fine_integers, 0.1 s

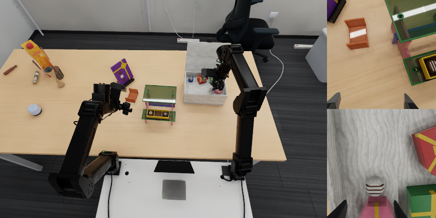R 438 -214 124, 0 15 -99, 100 -6 -1, 43. L 263 260 190, 62 -22 -76, -33 -94 0, 60. Camera -189 31 905, 51 3 -86, 4 -100 -2
43761,-21396,12437,-22076,-20708,-1649,4290,26295,25959,18995,27969,-4797,10402,5964

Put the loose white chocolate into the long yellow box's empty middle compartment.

43738,-21470,12667,-22092,-20716,-1662,4262,26280,25966,18970,27977,-4774,10385,6048
